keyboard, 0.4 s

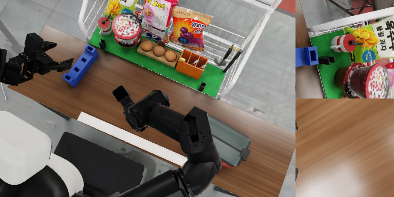R -14 1177 223, 10 96 25, 79 -23 57, 56. L -318 1046 449, 46 67 58, 78 1 -62, 92. Camera 1249, 0 97 24, 100 0 0

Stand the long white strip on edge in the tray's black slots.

R> a11 f13 s54 k8 q14 j1
